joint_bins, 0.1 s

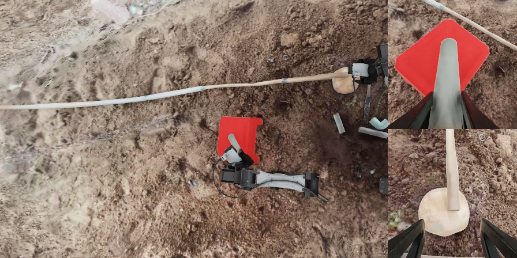R joints 10 136 122 -57 -41 -78, 499 -61 151, 12 69 -71, 98 2 19, 65. L joints 88 47 58 -72 39 37, 112 430 282, 64 36 -68, 59 -80 13, 31. Camera 23 -21 1811, 12 40 -91, 6 -91 -40

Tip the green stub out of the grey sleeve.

128 128 128 128 128 128 172 119 136 136 124 117 123 0
